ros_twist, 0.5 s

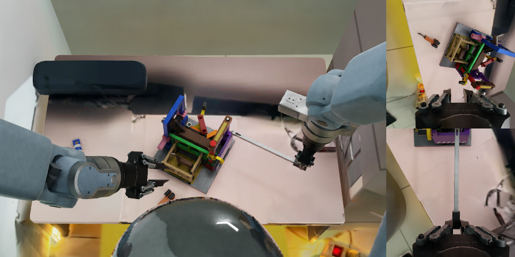R 387 -289 163, -3 -1 -100, 81 -58 -2, 14. L 377 25 224, 25 -56 -79, 90 -16 40, 24. Camera 5 8 1215, 43 -5 -90, -11 -99 0

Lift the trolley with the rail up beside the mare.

right_twist: {linear: {x: 0.004, y: 0.009, z: -0.023}, angular: {x: 0.02, y: -0.05, z: 0.02}}
right_gripper: {position: 0.000}
left_twist: {linear: {x: 0.002, y: 0.015, z: -0.062}, angular: {x: 0.14, y: 0.36, z: 0.52}}
left_gripper: {position: 0.026}
